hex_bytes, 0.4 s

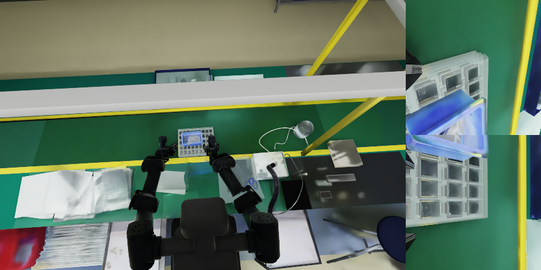R 53 1331 513, -5 70 71, 100 0 7, 74. L -202 1348 514, 39 63 67, 92 -31 -24, 0. Camera 1376, 0 91 41, 100 0 0

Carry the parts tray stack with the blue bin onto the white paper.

7B97ED8387F57F3801AFE7FD801818800800800FFF
